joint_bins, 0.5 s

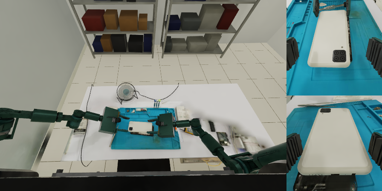R joints -94 93 96 -61 76 67 -114, 335 -42 50, 6 92 -38, 99 -10 -7, 78. L joints 46 55 12 -76 4 -18 -46, 338 110 89, -4 -84 -53, -100 5 0, 79. Torso joints 16. Base. Camera 61 -1 847, 56 0 -83, -1 -100 -1

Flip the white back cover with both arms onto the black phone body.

124 128 129 124 128 126 129 229 128 128 128 128 128 128 128 255 128 128 128 128
